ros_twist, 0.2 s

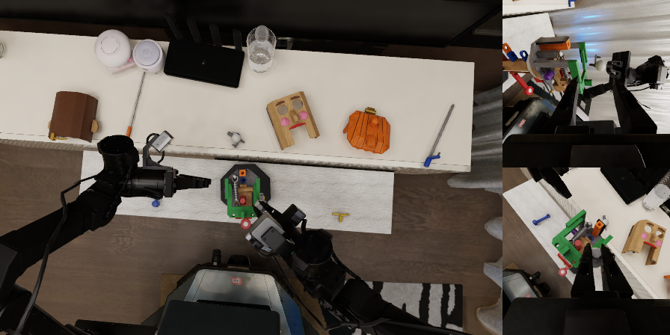R 334 -55 232, 58 61 -54, 76 -64 9, 9. L 374 64 210, 4 -98 -17, -9 -17 98, 44. Camera 384 -34 870, 5 1 -100, 8 -100 -1

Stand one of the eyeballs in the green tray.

right_twist: {linear: {x: -0.020, y: 0.020, z: 0.011}, angular: {x: 0.10, y: 0.07, z: 0.01}}
right_gripper: {position: 0.000}
left_twist: {linear: {x: 0.000, y: 0.000, z: 0.000}, angular: {x: 0.00, y: 0.00, z: 0.00}}
left_gripper: {position: 0.044}
